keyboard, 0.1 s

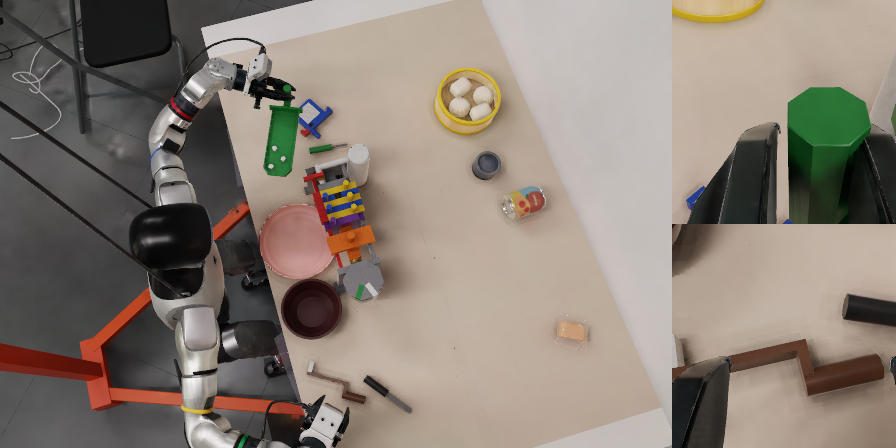R -2 1273 9, 35 63 69, 89 1 -46, 50. L -105 1210 707, 95 31 -11, -8 -9 -99, 18. Camera 1413, 0 95 30, 100 0 0

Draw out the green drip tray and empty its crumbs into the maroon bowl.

L> d14 r7 s18 k2 e2 l1 x18
